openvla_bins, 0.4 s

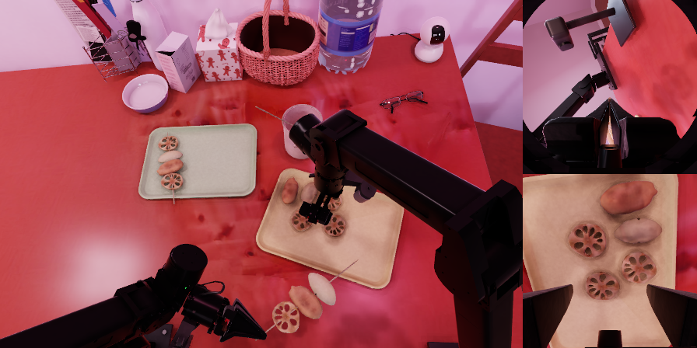R 136 57 747, 8 49 87, 46 -79 40, 78. L -1 285 618, 89 45 1, -6 10 99, 1. Camera 778, -9 -49 -87

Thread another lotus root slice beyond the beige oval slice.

145 153 140 128 128 128 202 128 128 128 128 128 128 0
